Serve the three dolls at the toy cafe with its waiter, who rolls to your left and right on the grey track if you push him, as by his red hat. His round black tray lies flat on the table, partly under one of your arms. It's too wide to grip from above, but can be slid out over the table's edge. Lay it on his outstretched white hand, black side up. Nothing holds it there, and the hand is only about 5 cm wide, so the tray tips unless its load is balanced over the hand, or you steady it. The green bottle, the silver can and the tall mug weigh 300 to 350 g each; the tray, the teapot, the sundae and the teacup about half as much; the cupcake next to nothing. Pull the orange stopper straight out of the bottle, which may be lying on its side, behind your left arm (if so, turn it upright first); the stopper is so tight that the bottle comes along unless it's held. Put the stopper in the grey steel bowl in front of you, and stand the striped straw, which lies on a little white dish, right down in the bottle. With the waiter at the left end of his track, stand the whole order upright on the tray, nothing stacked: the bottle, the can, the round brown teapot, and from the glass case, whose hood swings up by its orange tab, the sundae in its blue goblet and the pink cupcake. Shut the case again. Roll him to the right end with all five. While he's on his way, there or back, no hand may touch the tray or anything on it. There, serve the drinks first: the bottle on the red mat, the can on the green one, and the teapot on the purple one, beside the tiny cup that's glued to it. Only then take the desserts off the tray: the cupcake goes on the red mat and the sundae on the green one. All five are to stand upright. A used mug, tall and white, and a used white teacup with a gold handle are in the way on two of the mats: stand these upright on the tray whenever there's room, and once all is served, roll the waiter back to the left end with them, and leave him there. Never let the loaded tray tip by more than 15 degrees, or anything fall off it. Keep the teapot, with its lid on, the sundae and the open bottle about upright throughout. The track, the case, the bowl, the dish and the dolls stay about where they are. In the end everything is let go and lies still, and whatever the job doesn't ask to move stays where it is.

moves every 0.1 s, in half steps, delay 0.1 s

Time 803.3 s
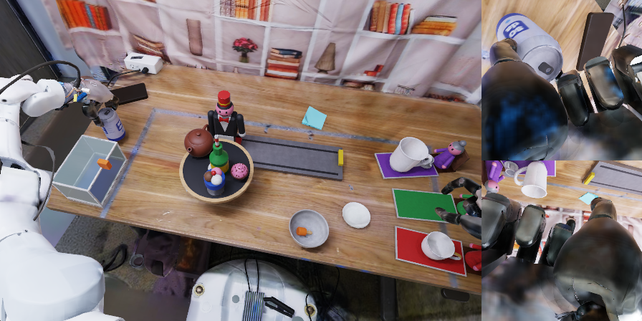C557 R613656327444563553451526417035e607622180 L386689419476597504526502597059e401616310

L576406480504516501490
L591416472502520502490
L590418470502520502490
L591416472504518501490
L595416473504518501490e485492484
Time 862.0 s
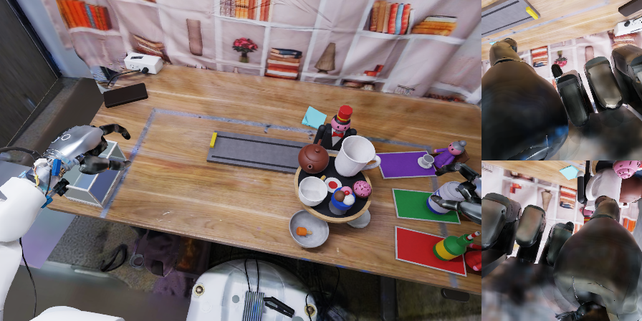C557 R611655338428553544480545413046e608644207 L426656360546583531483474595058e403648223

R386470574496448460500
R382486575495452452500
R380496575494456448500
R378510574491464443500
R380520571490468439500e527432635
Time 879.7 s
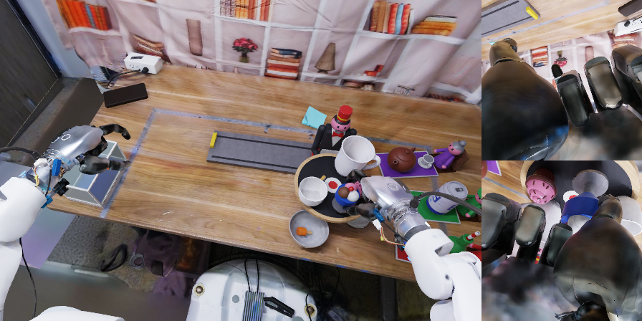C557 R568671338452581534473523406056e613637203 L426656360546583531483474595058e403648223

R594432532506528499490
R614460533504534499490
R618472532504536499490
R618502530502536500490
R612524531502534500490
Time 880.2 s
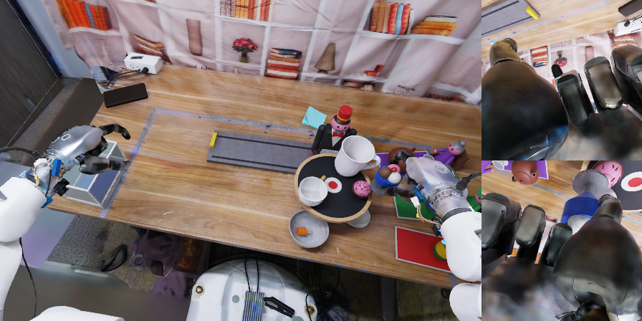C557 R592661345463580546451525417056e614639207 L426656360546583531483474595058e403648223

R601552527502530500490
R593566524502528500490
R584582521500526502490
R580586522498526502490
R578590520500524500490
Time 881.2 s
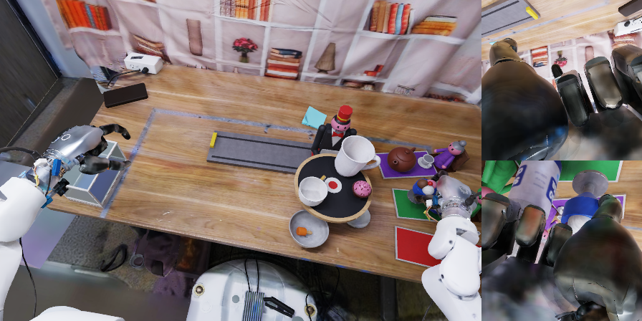C557 R632698355486580558421526444056e606652217 L426656360546583531483474595058e403648223

R499528504
R500508502
R501494504
R501494504
R501494504
R500496502
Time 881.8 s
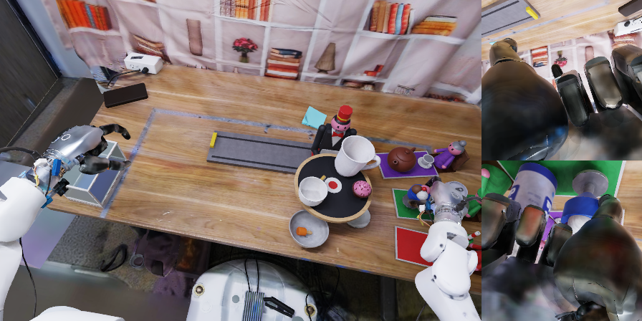C557 R632704355486580558421526444056e604653218 L426656360546583531483474595058e403648223

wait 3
R500506502
R498512502
R498518500
R496520499
R496520499
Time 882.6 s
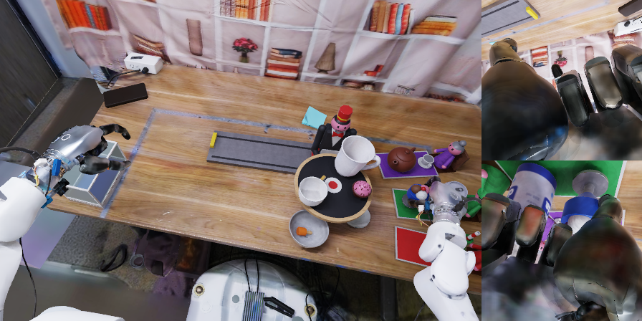C557 R632705355486580558421527444056e603654218 L426656360546583531483474595059e403648223

R496520499
R498516500
R498508500
hold
hold
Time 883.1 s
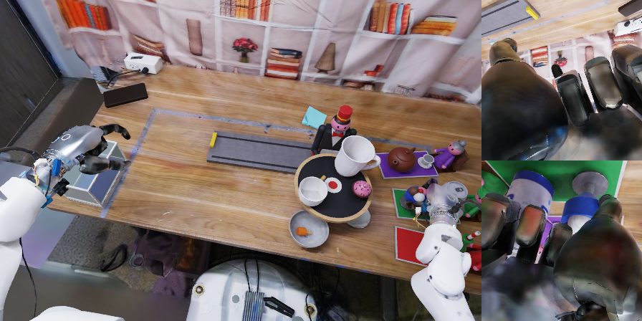C557 R632709355486580558421526444056e602655218 L426656360546583531483474595059e403648223

hold
hold
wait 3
R502502500500502502518
R502502500500502502518
R500500500500500500516
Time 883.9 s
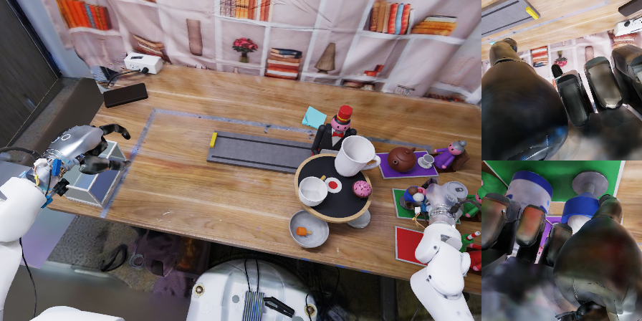C557 R632709356485580558421526445060e602655219 L426656360546583531483474595059e403648223

R502502498
hold
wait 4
R500480500
R500458500
R498422502
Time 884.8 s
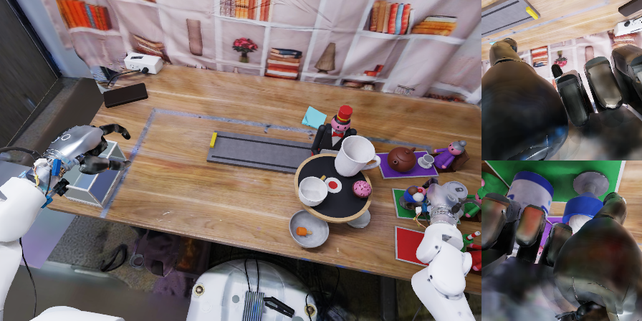C557 R632707355485580558421525444068e603654218 L426656360546583531483474595059e403648223

R498402502
R484390502504500501500
R472386500
R441394497505498505500
R420400494507496507500
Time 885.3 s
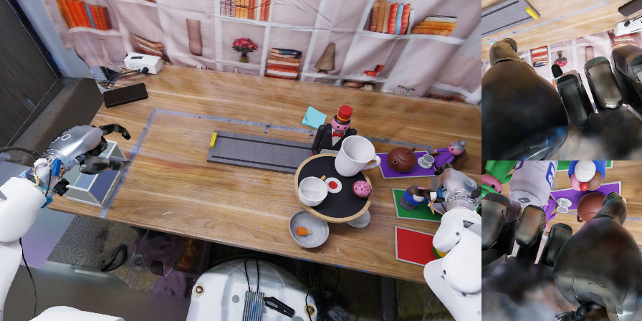C557 R628685354484580558420524445068e608650219 L426656360546583531483474595059e403648223

R394420492507496509500
R379436491508496511500
R363466489506494515500
R358486488506492515500
R363508489506492513500e450548520
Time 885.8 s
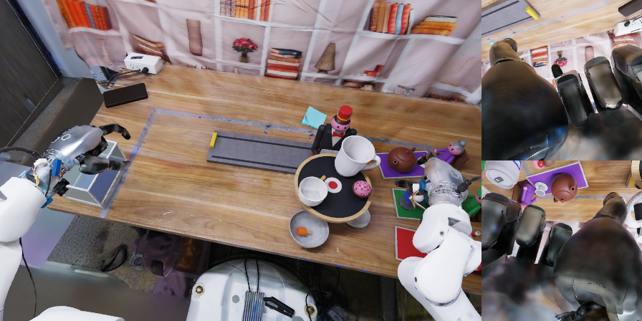C557 R604669351478574563419522446068e609650223 L426656360546583531483474595059e403648223

R373518488504494514500e429560509
R405542490500494514500
R444548494499496508500
R483530495e462518476
R491514495e473512484
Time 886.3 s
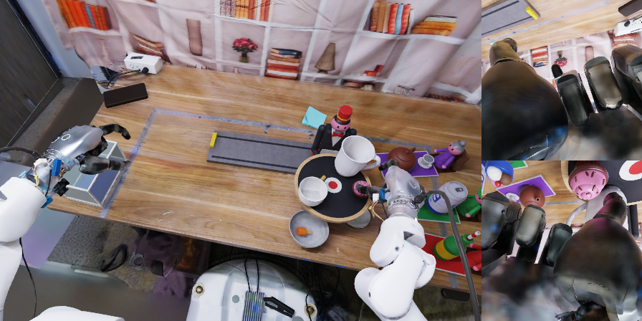C557 R583674350471570565419518444068e599658224 L426656360546583531483474595059e403648223

R500504498
hold
hold
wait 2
R500516500
R500530498
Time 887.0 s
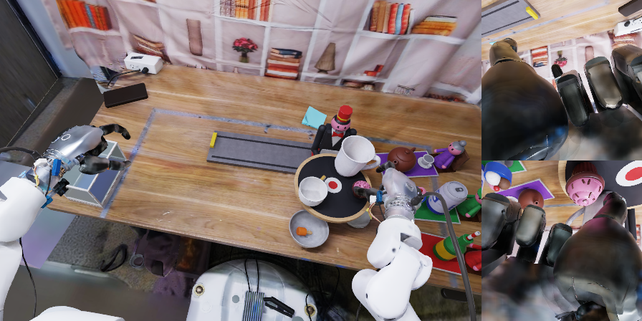C557 R583675349470570565419518444068e595660222 L426656360546583531483474595059e403648223

R499536496e456514462
R501528496e452514465
R503526495
R503520495
R500518498
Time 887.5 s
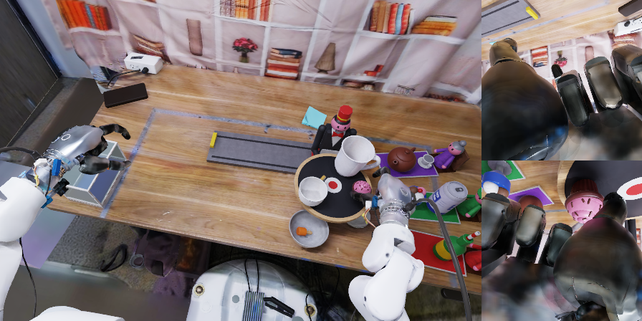C557 R582681349470571564419518444068e588662216 L426656360546583531483474595059e403648223

R500516498e479504483
R500518498e477504483
R502514498
R502508498
hold
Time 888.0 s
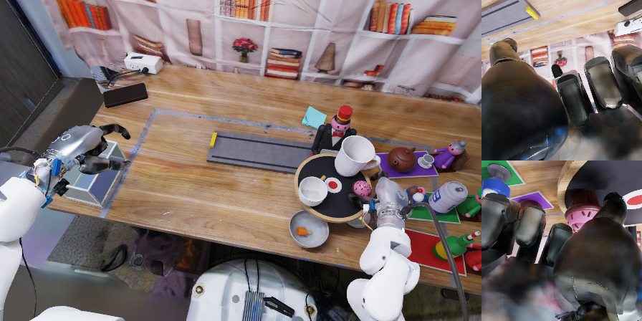C557 R582685349471571564419518444068e585663214 L426656360546583531483474595059e403648223

hold
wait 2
R500500500500500500460
R500500500500500500460
R500500500500500500460
R500500500500500500460
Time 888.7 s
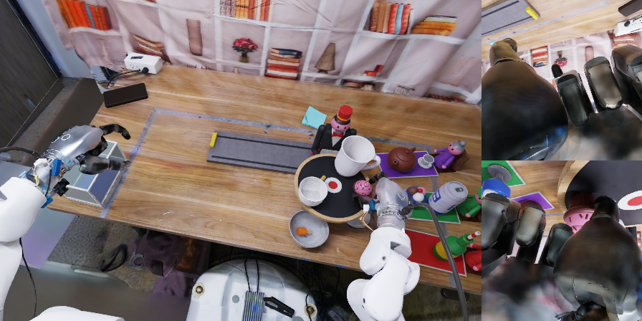C557 R583685349471571564419518444046e585663214 L426656360546583531483474595059e403648223

R500500500500500500460
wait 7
R500478500
R502454500
R535452480502504502490
R568468457504508501490
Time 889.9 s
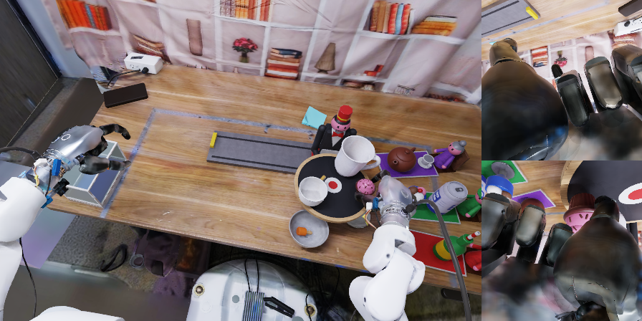C557 R584681348470571564419517444046e586662213 L426656360546583531483474595059e403648223

R601496436502512498490e502464411
R610512428499514496490
R612538426498514498490
R607552431498514498490
R605572431497514496490
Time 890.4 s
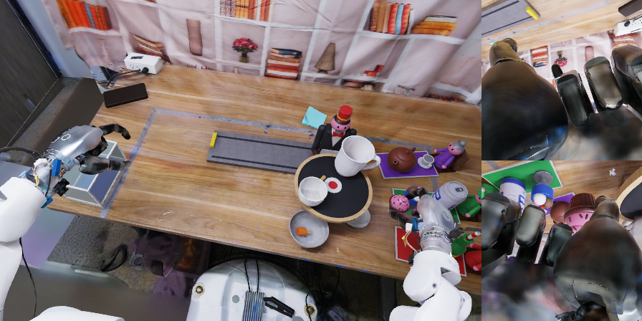C557 R605683334475569567414517451046e586654196 L426656360546583531483474595059e403648223

R597582434497514496490
R576596444496510499490
R558600459498508498490
R531586477
R512572488
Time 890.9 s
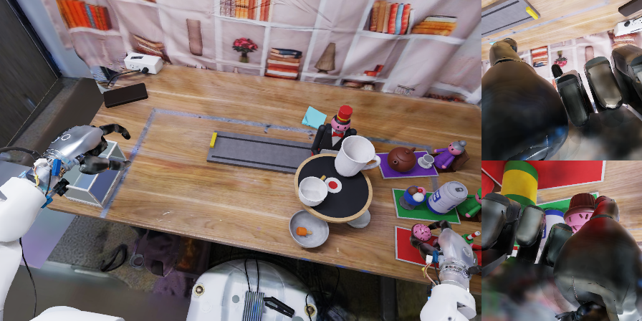C557 R623703323482570569411518458046e579650186 L426656360546583531483474595059e403648223

R498538500
R496514501
R496500503
hold
hold
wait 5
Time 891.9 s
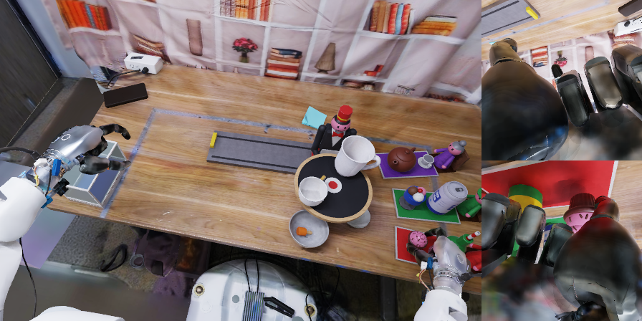C557 R623710322482570569411518459046e578651187 L426656360546583531483474595059e403648223

R498506502
R495512505
R496516503
R498516500
R500518500
R500518500
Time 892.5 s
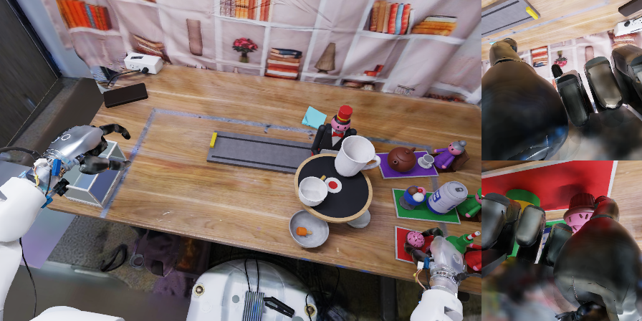C557 R623713322482570569411518458046e578652188 L426656360546583531483474595059e403648223

R500516500
R500510498
R500506498
hold
hold
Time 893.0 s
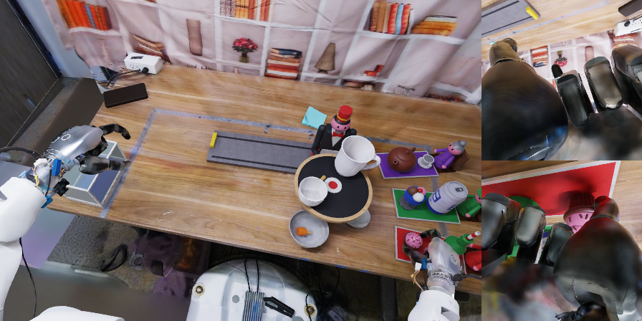C557 R623715322482570569411518458046e577653189 L426656360546583531483474595059e403648223

hold
hold
R500500500498500502524
R500500500498500500524
R500500500500500500520
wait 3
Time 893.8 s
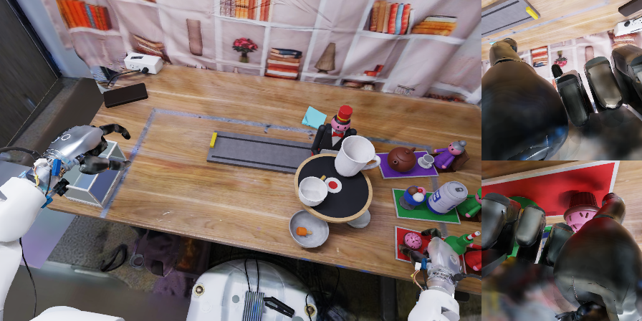C557 R623715323482570569411518458064e578652189 L426656360546583531483474595059e403648223

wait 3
R502478500
R502458500
R501420504502498498500
R499402506
R490388528507484495500
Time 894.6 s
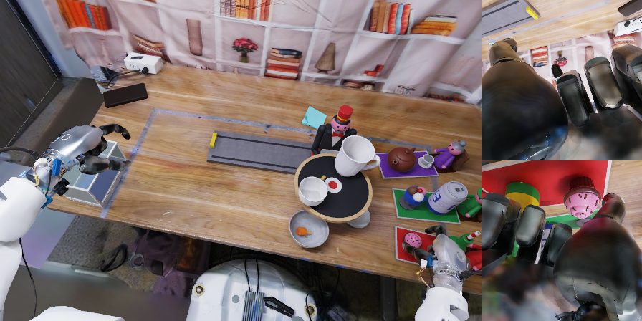C557 R622707322481571568411516458064e580651187 L426656360546583531483474595059e403648223

R481384546511472494500
R475386561513460492500
R473390571515454490500
R474392577516452485500
R478394578516452485500
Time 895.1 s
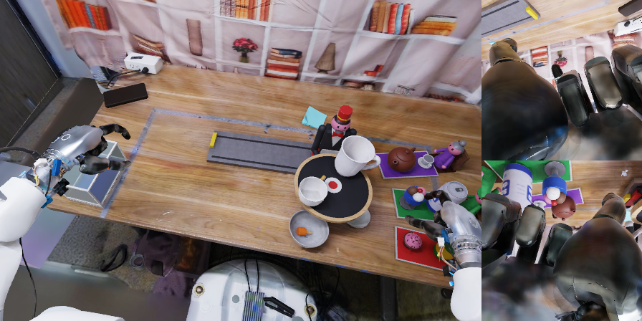C557 R614681335462566565429524434064e593645189 L426656360546583531483474595059e403648223

R474400583514450486500
R473404589513450482500
R469414598513450478500
R463422603510450476500
R455444612508450470500
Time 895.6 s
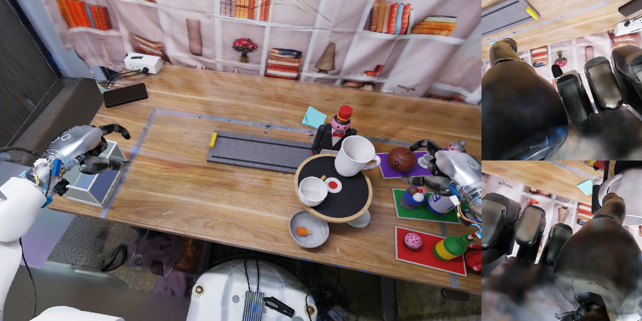C557 R604659356444566550468539414064e613639209 L426656360546583531483474595059e403648223

R451460617507452465500
R446480620504454461500
R444492622502454459500e530438678
R452512607502462463500
R453526600503464465500e480496655
